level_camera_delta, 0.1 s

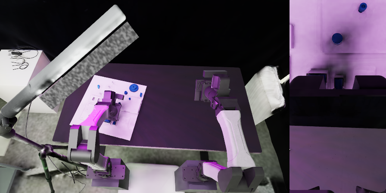R 282 759 440, 0 66 75, 100 0 -1, 73. L -196 969 394, 8 94 32, 97 0 -25, 11. Camera 998, -2 87 50, 100 2 0

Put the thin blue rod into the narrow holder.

R500500500500500500500 L502501501503501499514
